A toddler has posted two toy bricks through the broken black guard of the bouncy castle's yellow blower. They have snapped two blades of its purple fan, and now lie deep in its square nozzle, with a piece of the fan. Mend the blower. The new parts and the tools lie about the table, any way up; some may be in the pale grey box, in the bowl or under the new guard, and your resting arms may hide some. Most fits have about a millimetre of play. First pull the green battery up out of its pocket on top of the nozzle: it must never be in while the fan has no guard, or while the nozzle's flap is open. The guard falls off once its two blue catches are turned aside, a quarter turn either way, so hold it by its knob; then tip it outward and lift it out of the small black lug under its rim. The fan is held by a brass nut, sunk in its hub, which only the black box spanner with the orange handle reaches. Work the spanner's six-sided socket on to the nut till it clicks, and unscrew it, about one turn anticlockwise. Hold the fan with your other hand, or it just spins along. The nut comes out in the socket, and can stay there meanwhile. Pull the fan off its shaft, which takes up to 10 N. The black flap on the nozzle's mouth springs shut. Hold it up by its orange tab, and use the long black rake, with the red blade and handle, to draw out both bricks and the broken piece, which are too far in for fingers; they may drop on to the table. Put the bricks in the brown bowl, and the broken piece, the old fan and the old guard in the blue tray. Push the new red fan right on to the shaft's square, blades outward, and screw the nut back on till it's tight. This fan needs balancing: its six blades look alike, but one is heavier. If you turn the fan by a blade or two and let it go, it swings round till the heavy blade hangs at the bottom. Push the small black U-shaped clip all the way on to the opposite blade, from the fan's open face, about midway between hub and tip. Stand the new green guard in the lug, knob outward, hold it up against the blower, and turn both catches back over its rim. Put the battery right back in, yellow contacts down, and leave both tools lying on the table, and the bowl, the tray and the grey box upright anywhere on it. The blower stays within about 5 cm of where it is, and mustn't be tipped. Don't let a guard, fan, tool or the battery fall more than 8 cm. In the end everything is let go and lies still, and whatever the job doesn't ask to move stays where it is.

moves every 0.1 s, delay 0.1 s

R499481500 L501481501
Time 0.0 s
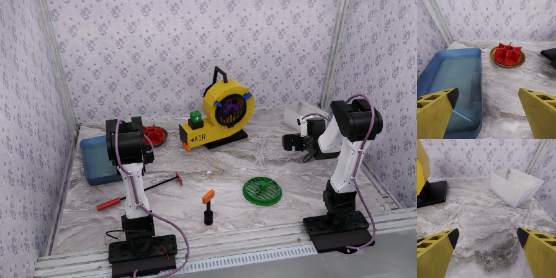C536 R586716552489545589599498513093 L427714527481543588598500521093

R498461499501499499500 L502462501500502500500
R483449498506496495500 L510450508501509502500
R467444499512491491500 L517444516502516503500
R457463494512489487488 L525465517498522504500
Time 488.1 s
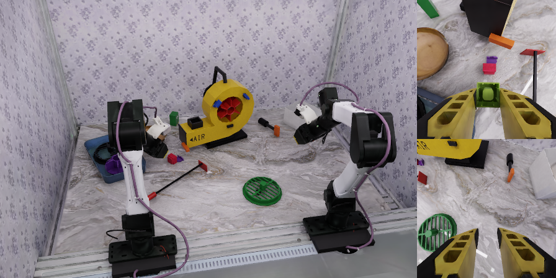C536 R581701530463579548581501559028 L453719530541581542575496434031

L496487499
L496487500503501501500
L496486501503501501500
L496486501503501501500
L496486501503501501500
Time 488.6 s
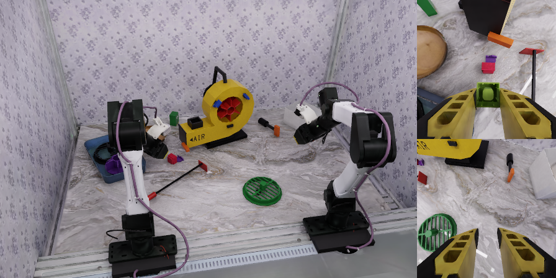C536 R581701530463579548581501559028 L454719530541581542575495434031

L495486502504501501500
L495486502504501501500
L495486502504501501500
L495486502504500501500
L495486502504500502500
L495486502504500502500
L495486502504500502500
L495486502504500502500
L495486502504500502500
L495487502504500501500
L495489502503500501500
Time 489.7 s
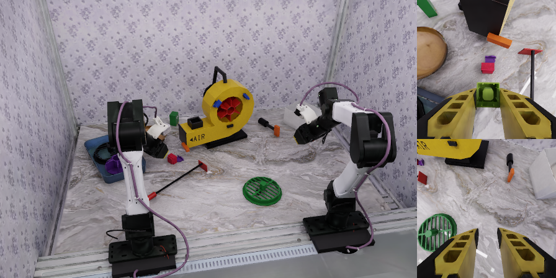C536 R581701530463579548581501559028 L453717530541580543575497434031

L496494502
L498497501
L499497501
L499497501
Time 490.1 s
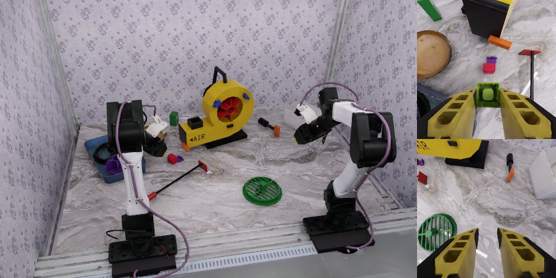C536 R581701530463579548581501559028 L453716530541580544575497434031

L499486520501496498500
L499475539501491495500
L495477551502488493500
L493494549498487491500
L492512538494487490500
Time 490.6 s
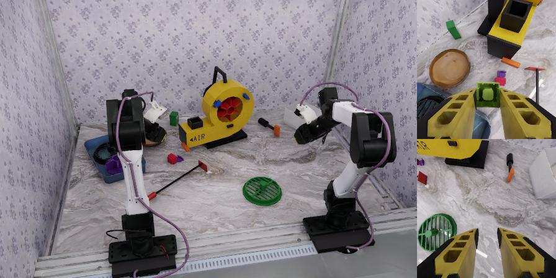C536 R581701530463579548581501559028 L450705544540575553580500440031

L491518538494488490500
L488516541496488490500
L485514543498488490500
L482514544499487490500
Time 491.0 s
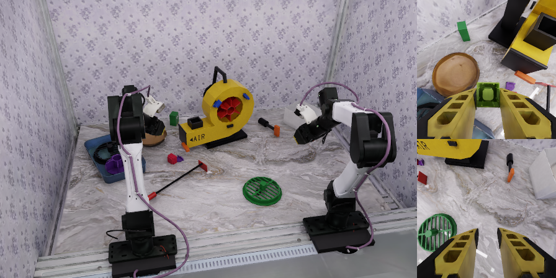C536 R581701530463579548581501559028 L448708555540574554585492448031

L481515545500487490500
L482514546501488491500
L485523540501490492500
L489531531501492493500
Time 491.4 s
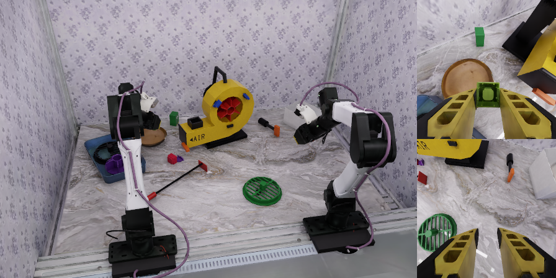C536 R581701530463579548581501559028 L442710567538572558590486458031

L492533522500494494500
L495533516500496496500
L496528513502497497500
L497524512503498498500
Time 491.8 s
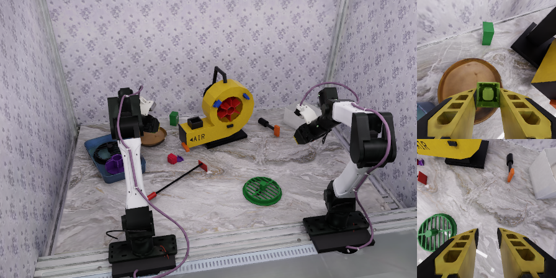C536 R581701530463579548581501559028 L441718570539572558591482461031

L497525509502498498500
L498527505500498498500
L498531502498498497500
L499533501498498497500
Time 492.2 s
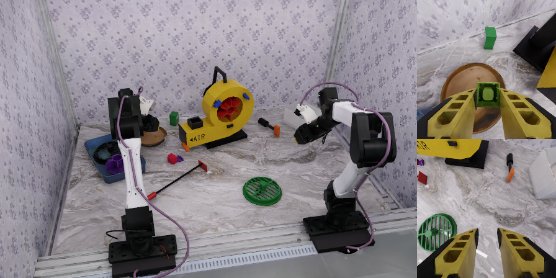C536 R581701530463579548581501559028 L441718572538569561591485461031

L499534500497498497500
L499535500497498497500
L499534500497498498500
L499531499498498498500
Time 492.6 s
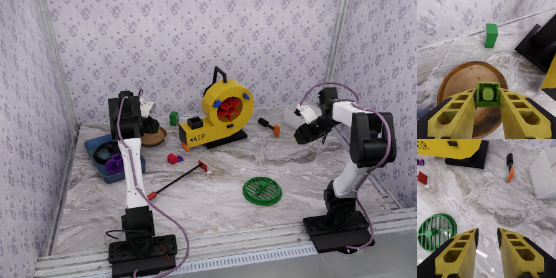C536 R581701530463579548581501559028 L440721573538569561591484461031

L499529499498499498500
L499526499498499498500
L499524500498499498500
L499524500497499498500
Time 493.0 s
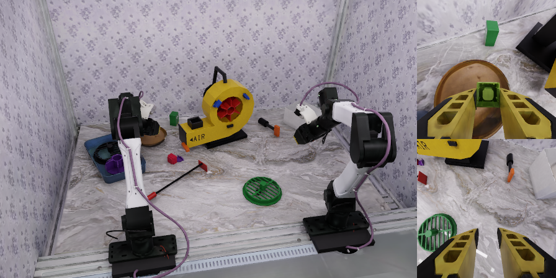C536 R581701530463579548581501559028 L441722573538569561591484461031

L499524500497498498500
L499524500497499498500
L499523500498499498500
L499523500498499498500
L499523500498498498500
L499523500498499498500
L499523500498498498500
L499523499497498498500
L499523499497499498500
L499524499497499498500
L499524499497499498500
L499524499497499498500
L499524499497499498500
L499523499497499498500
L499520499498498498500
L499511500
L499505501
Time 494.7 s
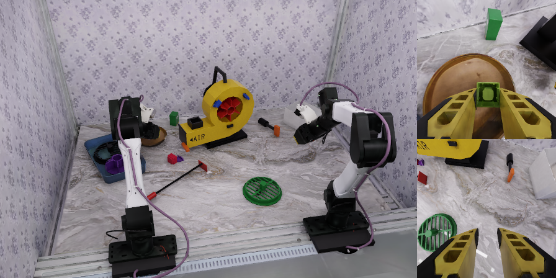C536 R581701530463579548581501559028 L440727572539570560591482462031

L499503501
L499504500
L500505500
L500505499
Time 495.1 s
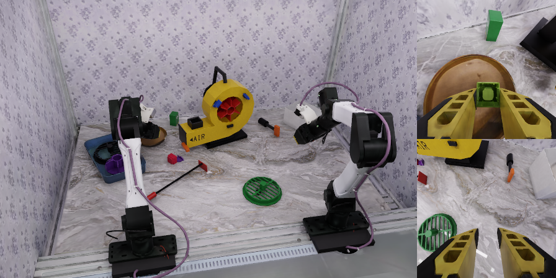C536 R581701530463579548581501559028 L440727573539570560591482462031

L500505499500499499518
L500505499499499499518
L500505499499499499512
L500504499
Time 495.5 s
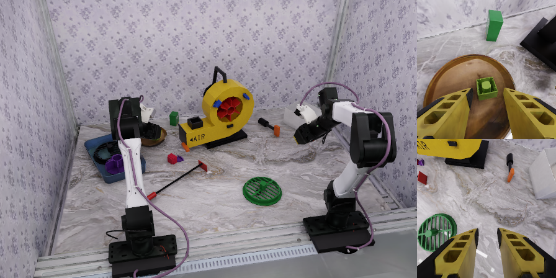C536 R581701530463579548581501559028 L440727573539570560591482462048

L500504499
L500504499
L496487494
L493470488
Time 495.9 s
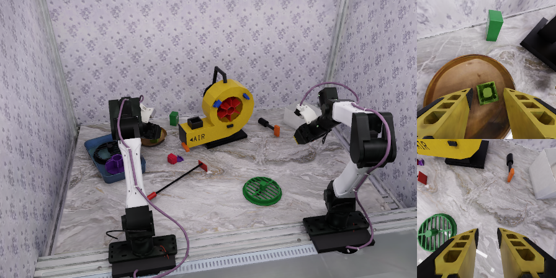C536 R581701530463579548581501559028 L440727573539570560591482462048

L497459475500502502500
L503446464502505505500
L513449458505510509500
L520462457506513511500
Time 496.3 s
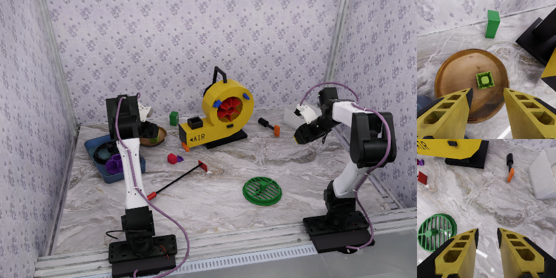C536 R581701530463579548581501559028 L439718564538571559591483461048

L523481456505514512500
L523494454503513512500
L524495456505514513500
L521489461508514514500
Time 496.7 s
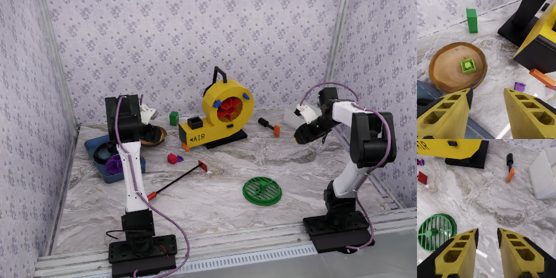C536 R581701530463579548581501559028 L446717548541574554586488451048

L516487465510513516500
L513488468511512516500
L511492472510511515500
L508493479509509513500
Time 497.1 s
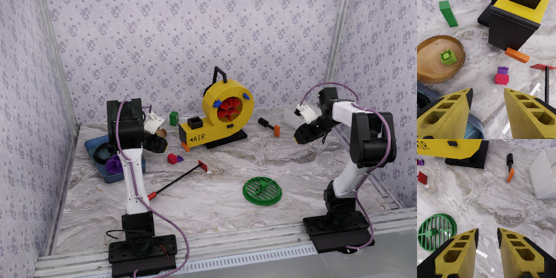C536 R581701530463579548581501559028 L452717536540575552580498440048

L506498491507506510500
L506501500506504508500
L506503504505503507500
L505504505504502506500
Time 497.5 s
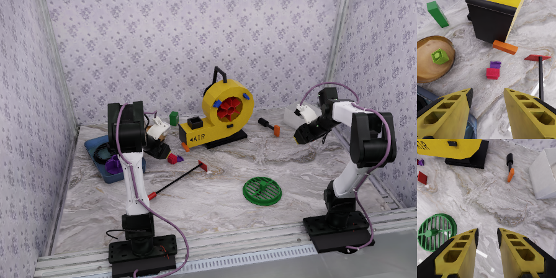C536 R581701530463579548581501559028 L455718533540575552577503436048

L504507504502502506500
L503510503501501505500
L503512501500501505500
L503512501500501505500
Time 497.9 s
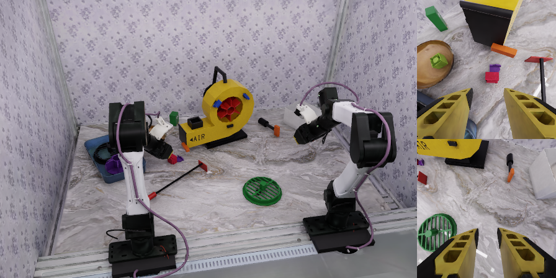C536 R581701530463579548581501559028 L456719534540575553576505435048

L503511501500501504500
L502510500500500504500
L500508500500500504500
L500506500500500504500
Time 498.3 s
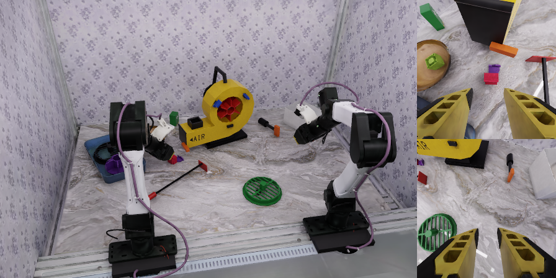C536 R581701530463579548581501559028 L457721535540575552576505435048

L499505500500500504500
L500505500500500504500
L500504500500500504500
L500504500501500504500
L499504500500500504500
L499504500500500504500
L499504499500500504500
L499504499500500504500
L499504499500500504500
L499504499500500504500
L499504499500500504500
L500504499500500504500
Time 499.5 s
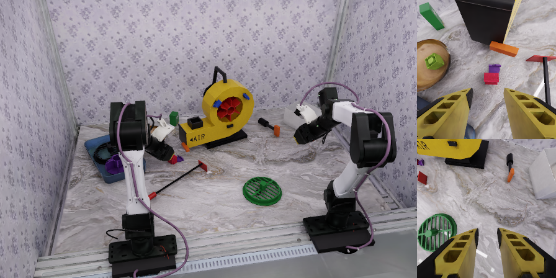C536 R581701530463579548581501559028 L457721535539576552576506435048

L500503499
hold
hold
hold
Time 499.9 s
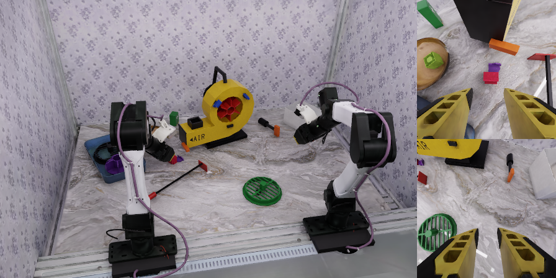C536 R581701530463579548581501559028 L457722534538577552576507435048

hold
hold
hold
hold
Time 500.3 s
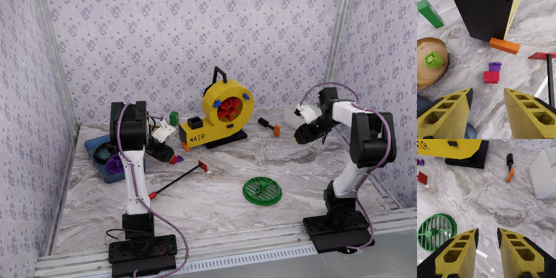C536 R581701530463579548581501559028 L457722534537577552575508435048

L504508502498500499500
L506515503496500498500
L506518503495500498500
L505516506495499498500
L505509510497499498500
L505504513498498497500
